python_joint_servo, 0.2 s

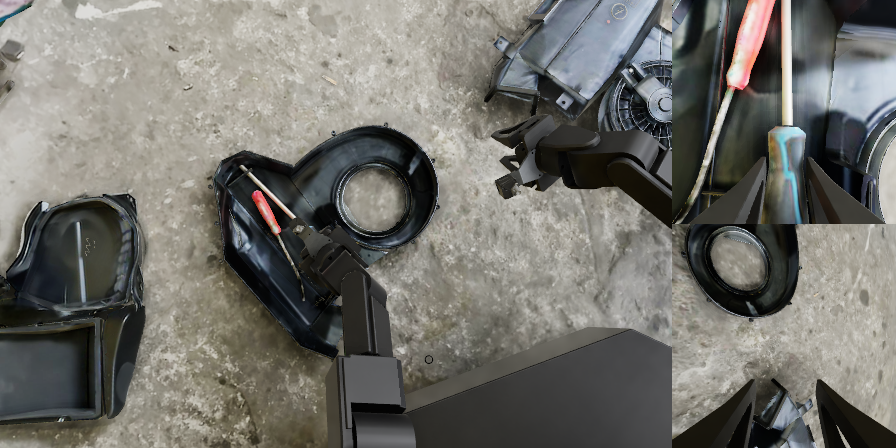R joints -43 32 49 -77 9 52 17, 531 -146 272, 45 43 -78, 83 12 55, 45. L joints 28 -1 -27 35 43 33 -21, 511 184 37, 48 15 -86, 43 -90 8, 30. Camera 373 196 1465, 11 -4 -99, -34 -94 0
right.servo_j([-0.752, 0.555, 0.853, -1.348, 0.156, 0.901, 0.299])
right.gripper.move(0.045)
left.servo_j([0.492, -0.012, -0.472, 0.613, 0.742, 0.575, -0.366])
left.gripper.move(0.030)

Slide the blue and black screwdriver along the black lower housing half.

left.servo_j([0.478, -0.025, -0.486, 0.637, 0.726, 0.581, -0.367])
left.gripper.move(0.000)
